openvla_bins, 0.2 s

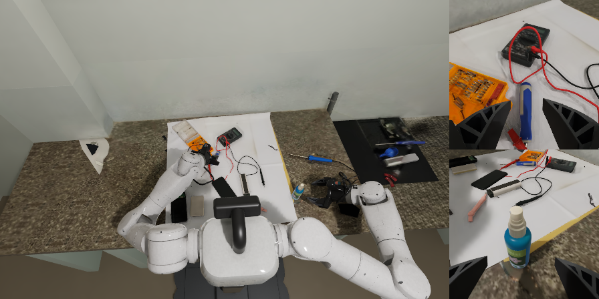R 398 193 1106, -70 4 72, 45 -75 49, 73. L -63 26 1254, 34 -16 93, 89 39 -26, 47. Camera 1138, -1 -55 -84

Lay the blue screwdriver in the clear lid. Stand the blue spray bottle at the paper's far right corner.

128 128 128 128 128 128 231 128 128 128 128 128 128 146
